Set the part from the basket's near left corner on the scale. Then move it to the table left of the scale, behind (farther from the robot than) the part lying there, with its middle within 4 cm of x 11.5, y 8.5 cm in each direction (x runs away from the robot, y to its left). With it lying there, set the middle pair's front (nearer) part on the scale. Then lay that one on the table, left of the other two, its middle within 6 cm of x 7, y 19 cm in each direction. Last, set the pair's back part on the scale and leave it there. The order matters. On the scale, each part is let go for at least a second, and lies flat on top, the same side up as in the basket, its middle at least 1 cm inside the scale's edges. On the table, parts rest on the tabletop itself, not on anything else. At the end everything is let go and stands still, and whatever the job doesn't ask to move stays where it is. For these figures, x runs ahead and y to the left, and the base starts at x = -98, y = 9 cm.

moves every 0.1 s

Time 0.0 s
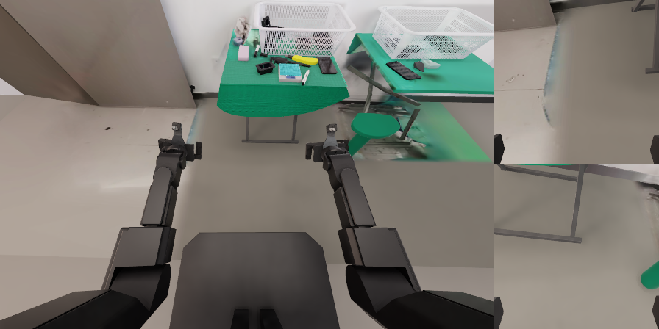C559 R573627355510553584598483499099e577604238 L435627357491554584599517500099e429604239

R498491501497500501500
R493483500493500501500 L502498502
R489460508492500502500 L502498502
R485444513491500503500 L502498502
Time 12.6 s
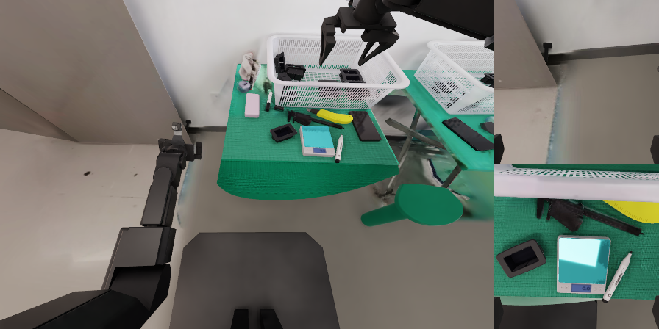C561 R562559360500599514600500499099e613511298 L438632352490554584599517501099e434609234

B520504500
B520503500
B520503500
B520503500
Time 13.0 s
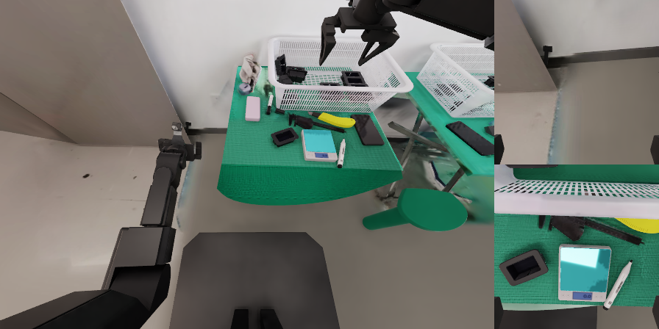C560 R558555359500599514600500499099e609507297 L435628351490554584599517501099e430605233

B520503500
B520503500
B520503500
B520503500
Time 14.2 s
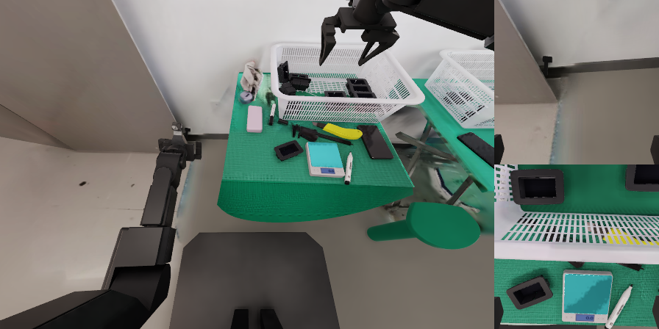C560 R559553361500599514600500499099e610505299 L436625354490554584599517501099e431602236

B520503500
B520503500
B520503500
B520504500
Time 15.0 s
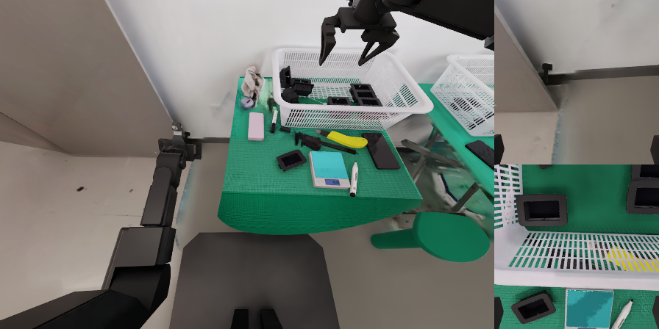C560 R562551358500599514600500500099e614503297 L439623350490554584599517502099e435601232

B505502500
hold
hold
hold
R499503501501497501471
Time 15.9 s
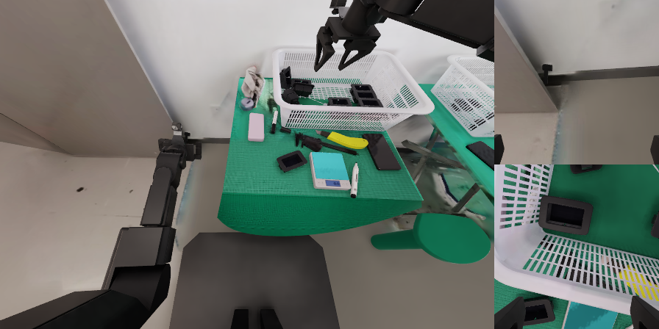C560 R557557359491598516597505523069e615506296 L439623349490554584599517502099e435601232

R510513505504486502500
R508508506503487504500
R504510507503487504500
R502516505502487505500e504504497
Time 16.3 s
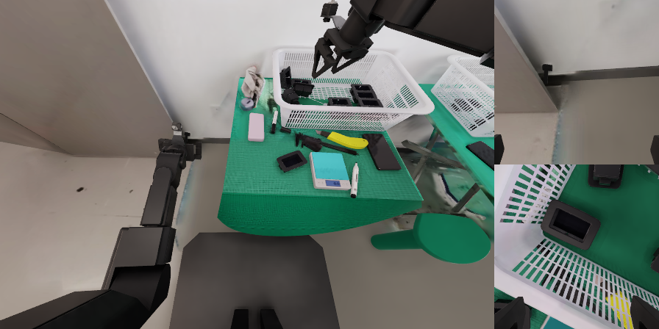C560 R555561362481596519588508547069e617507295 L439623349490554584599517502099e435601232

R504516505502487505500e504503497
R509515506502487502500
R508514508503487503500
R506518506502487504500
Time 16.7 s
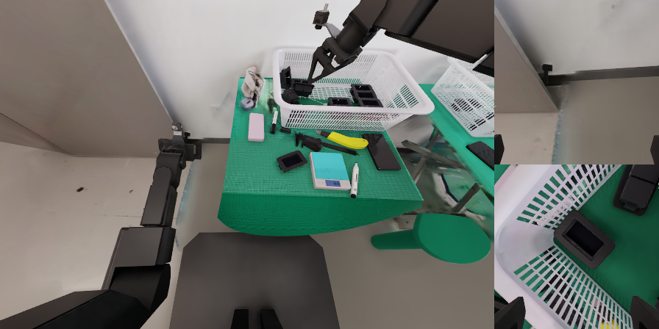C560 R553565363469594517573512568069e617509295 L439623349490554584599517502099e435601232

R505518506502487503500
R504516507503486503500
R503515508503486504500
R499515508503486504500
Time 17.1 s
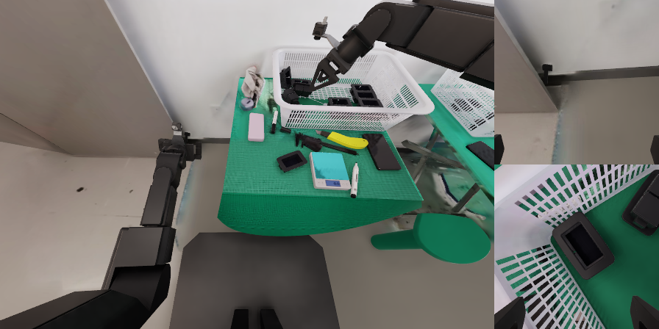C560 R555571365460591513554512584069e616512296 L439623349490554584599517502099e435601232

R496516507503485503500
R497515506502485503500
R499515507502486504500
R500517508503486504500
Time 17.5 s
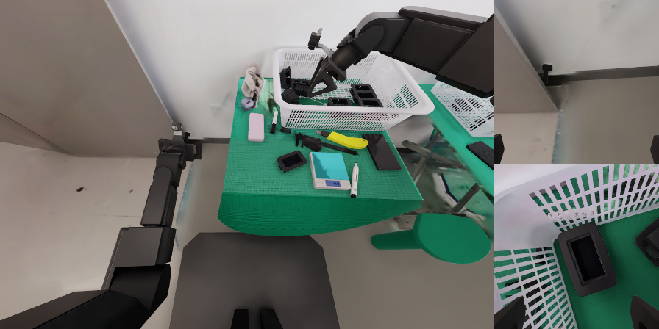C560 R553577366453588505529510595069e609516300 L439623349490554584599517502099e435601232

R500518508503486503500
R497523510503487504500
R495526510502489504500
R496523508500494503500
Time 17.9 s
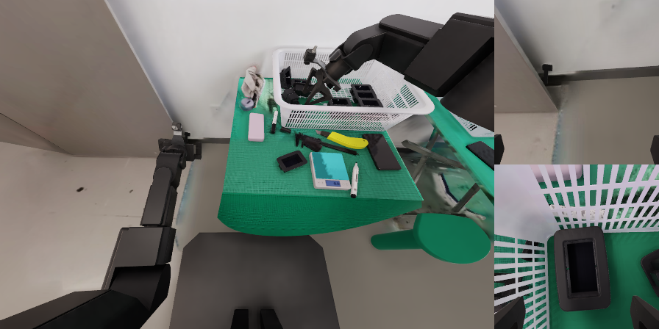C560 R552586368449586498507506600069e599521306 L439623349490554584599517502099e435601232

R498518506500496503500
R499513505501495504500
R496511504501496504500
R493507502501497503500
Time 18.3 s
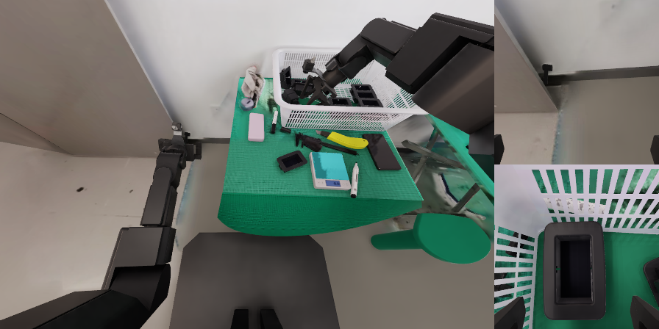C560 R552592369446584496499504600069e592523309 L439623349490554584599517502099e436601232

R495506500
R499506501
R500508501e490497504
R498509500
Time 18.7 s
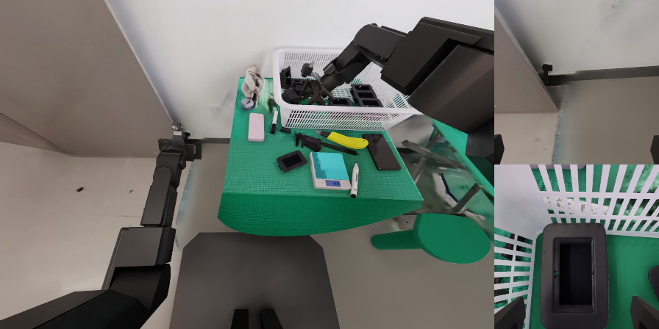C560 R552596368445584495498505600069e590523310 L439623349490554584599517502099e436601232

R499507500
R497504502
R498502502
R499500502
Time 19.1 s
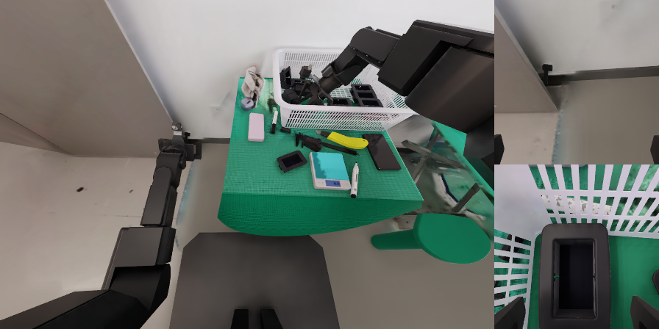C560 R551597369445583495498505600069e588523310 L439623349490554584599517502099e436601232

hold
hold
R498499501
R498499501
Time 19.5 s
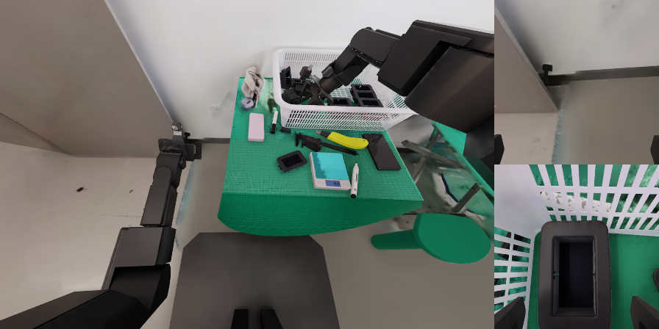C560 R551597369445583495498505600069e588523310 L439623349490554584599517502099e436601232

R497499501
R497498502
R497498501
hold
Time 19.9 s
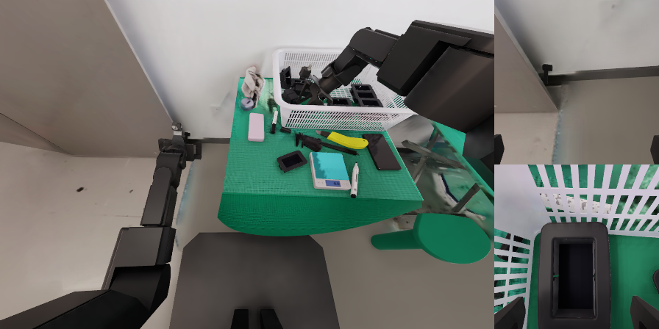C560 R551597369445583495498505600069e588523310 L439623349490554584599517502099e436601232

R499499501
R499498501
R499498501
R499498501
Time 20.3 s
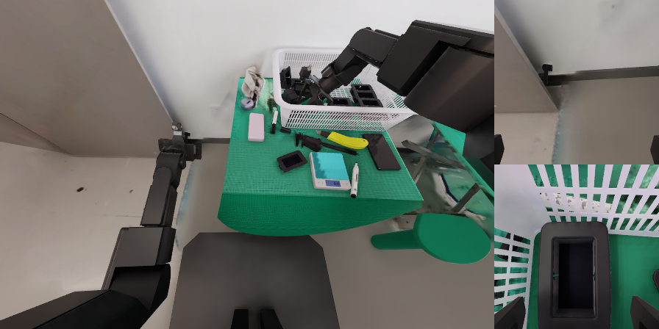C560 R551597369445584495498505600069e588523310 L439623349490554584599517502099e436601232

R499498501
R499498501
R498498501
R498498501
R499498501
R498498501
R498498501
R498498501
R498498501
R498498501
R498498501
R495504499
R492510498
R491512495
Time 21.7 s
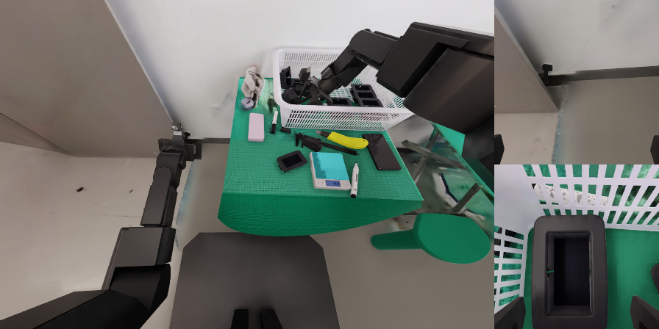C560 R552599369447585497499504600069e588523310 L439623349490554584599517502099e436601232

R490513494
R488509496e490503503
R489507498e488500504
R497509497499497497500
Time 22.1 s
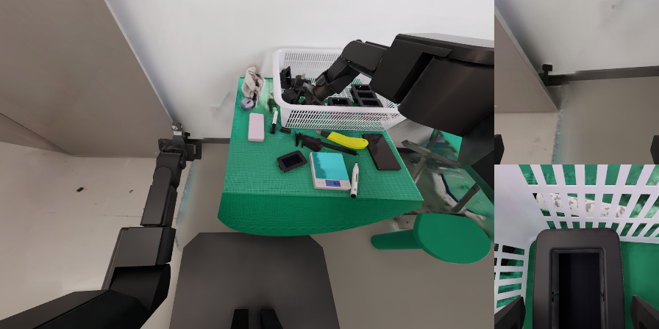C560 R548603368445583495499505600069e585525311 L439623349490554584599517502099e436601232

R495505500
R494506501
R497503500
R501502501
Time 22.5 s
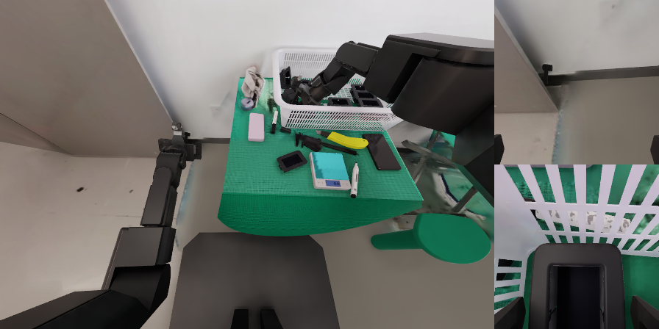C560 R546604368445583494497505600069e583525312 L439623349490554584599517502099e436601232

R500501501
hold
hold
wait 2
R500500500500500499495
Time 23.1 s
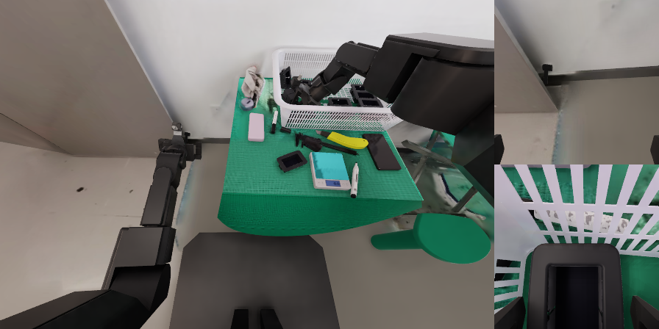C560 R546604368446584495498505600068e582525312 L439623349490554584599517502099e436601232

R500500500500500499495
R499499500500500501495
R499499500500500501495
R499499500500500501495
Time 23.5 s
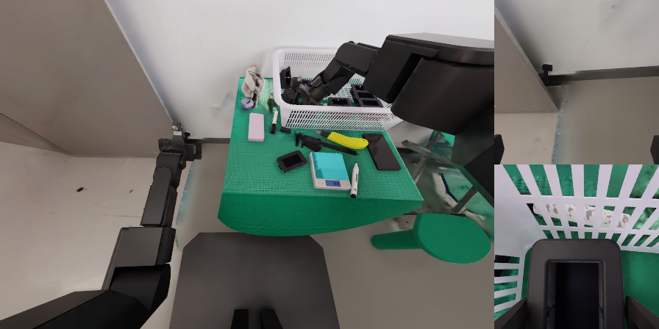C560 R546604368446584495497505600060e582525312 L439623349490554584599517502099e436601232

R499499500500500501495
R499499500500500501495
R499500500500500500495
R499499500500500500495
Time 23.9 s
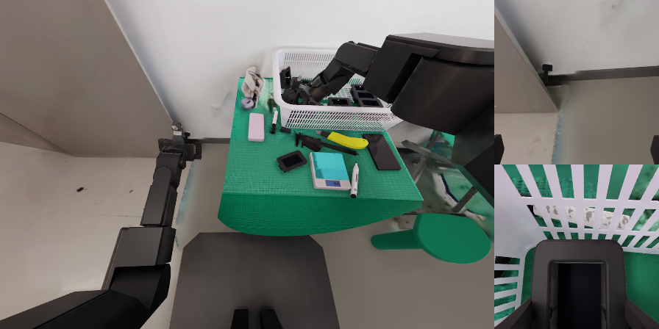C560 R546604368446584495497505600052e582525312 L439623349490554584599517502099e436601232

R499499500500500501495
R499499500500500501495
R499499500500500501495
R500500500500500500495
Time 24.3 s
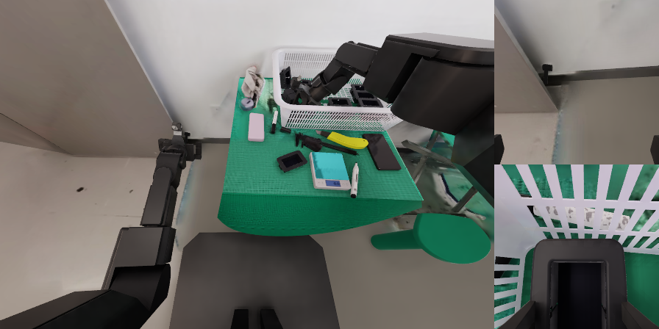C560 R546604368446584495497505600049e582525312 L439623349490554584599517502099e436601232

R500500500500500500495
R501495500500500501508
R502490501
R506482502
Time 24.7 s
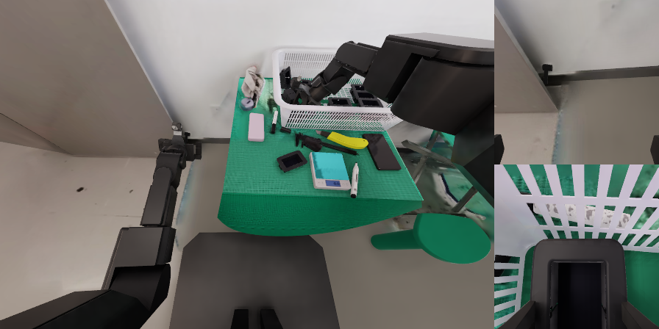C560 R546605368447584495498505600049e582525312 L439623349490554584599517502099e436601232

R508476502
R508466505
R510460507502501501500
R508471505502501502500
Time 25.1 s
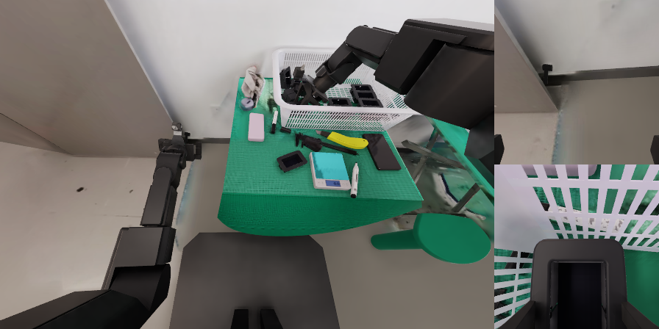C560 R547595368448585493497506600049e586521311 L439623349490554584599517502099e436601232

R505485504502501502500
R505495501
R505496501
R505496501
R505496501
R505496501
R505496500
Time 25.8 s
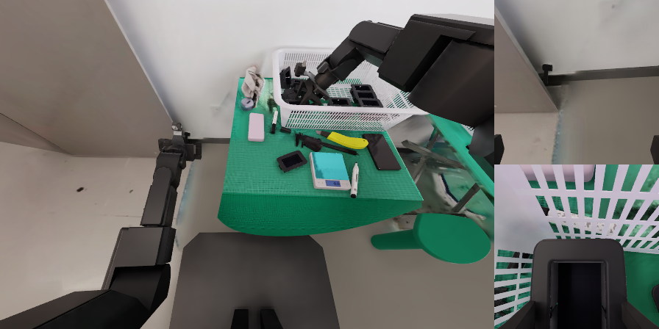C560 R547594368448585493497506600049e587520311 L439623349490554584599517502099e436601232

R505496500
R505495500
R507496501
R507496501
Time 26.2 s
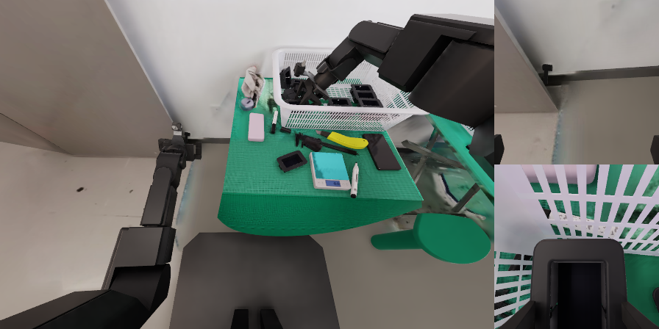C560 R547594368447585493496506600049e587520311 L439623349490554584599517502099e436601232

R506496501
R507496501
R507496501
R507496501
R507496501
R505497501
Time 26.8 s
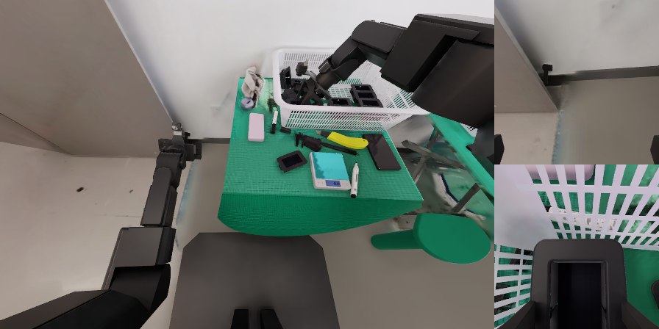C560 R548593368447585494497506600049e588520310 L439623349490554584599517502099e436601232

R501497501
R499498501
R499498501
R499498501
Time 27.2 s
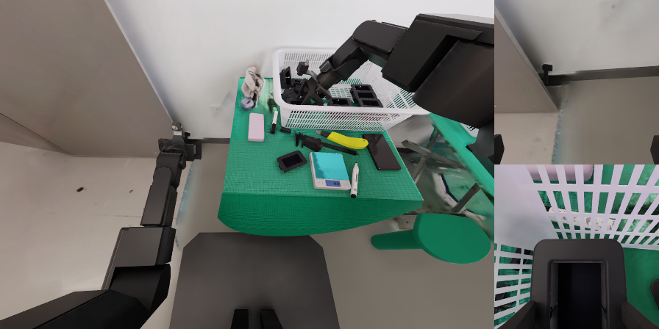C560 R548593368446584494498506600049e590520310 L439623349490554584599517502099e435601232

R499498501
R499498501
hold
R500487501501502500500
R500475501501505500500
R503460500501508501500
R504450499501510500500
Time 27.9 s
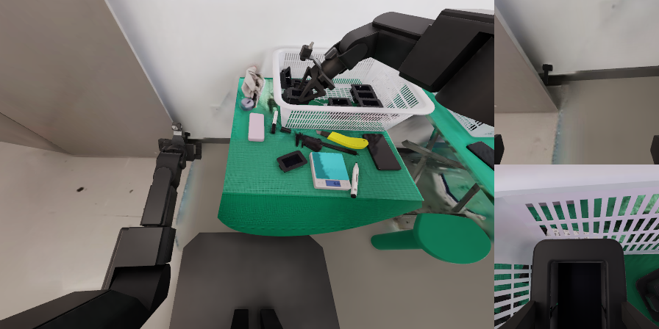C560 R548581369444583501510506599049e598517306 L439623349490554584599517502099e435601232

R507447490501510497500
R503448481501510499500
R506462469500510499500
R506473463500512500500
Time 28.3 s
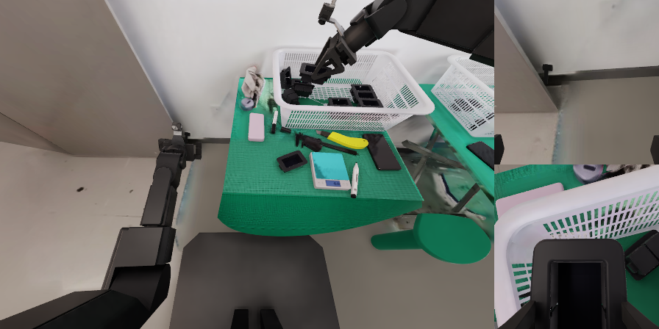C560 R552561365447583515534504594049e615505296 L439623349490554584599517502099e435601232

R507486457499511499500
R506492454499509500500
R502496463500506500500e526503472
R503498464499506500500e524505473
